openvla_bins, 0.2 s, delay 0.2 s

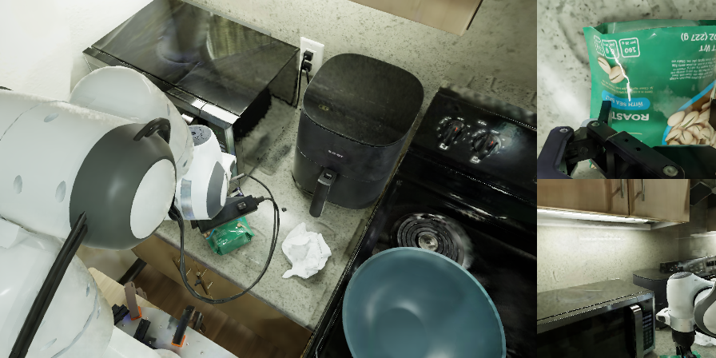R -123 115 970, 5 58 81, -90 38 -21, 87. Camera 900, 0 -54 -84

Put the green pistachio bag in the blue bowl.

132 141 119 121 130 127 254
